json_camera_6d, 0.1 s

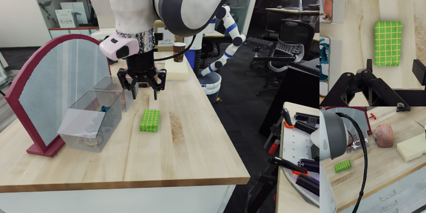R -47 -34 519, 4 70 71, 99 4 -10, 65. Camera 393, -1 -83 -56
{"arm": {"position": [-0.047, -0.034, 0.519], "rotation": [0.099, -0.713, 0.694, 0.994, 0.042, -0.098], "gripper": 0.065}}

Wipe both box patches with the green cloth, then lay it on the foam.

{"arm": {"position": [-0.039, -0.034, 0.521], "rotation": [0.092, -0.721, 0.687, 0.995, 0.039, -0.093], "gripper": 0.088}}
